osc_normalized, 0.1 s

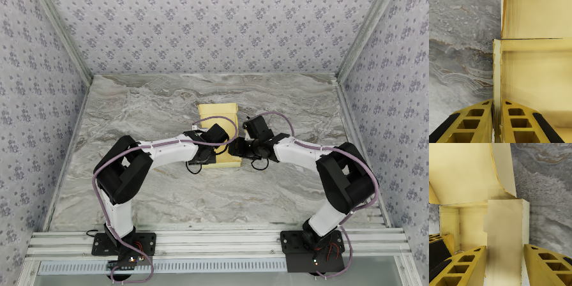R 317 -75 55, 38 44 -81, 5 -89 -45, 39. L 305 59 33, 41 4 -91, 5 -100 -3, 6. Camera -186 15 942, 52 -1 -86, -1 -100 0

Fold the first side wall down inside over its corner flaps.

[0.000, 0.000, 0.000, 0.000, 0.000, 0.000, 0.39, 0.000, 0.000, 0.000, 0.000, 0.000, 0.000, 1.00]
